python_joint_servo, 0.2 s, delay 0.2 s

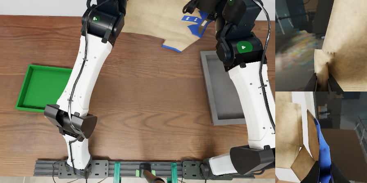R joints 12 96 104 -17 20 -84, 515 -203 456, 98 -16 -15, 14 -7 99, 11. L joints -21 117 134 -23 -16 97, 574 91 471, 99 -7 -11, -10 17 -98, 12. Camera 43 51 885, 32 -2 -95, 1 -100 2
right.servo_j([0.209, 1.676, 1.822, -0.299, 0.356, -1.464])
right.gripper.move(0.011)
left.servo_j([-0.369, 2.043, 2.340, -0.408, -0.279, 1.698])
left.gripper.move(0.012)

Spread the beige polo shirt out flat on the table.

right.servo_j([0.228, 1.638, 1.731, -0.249, 0.385, -1.469])
right.gripper.move(0.000)
left.servo_j([-0.354, 1.977, 2.172, -0.346, -0.289, 1.690])
left.gripper.move(0.000)
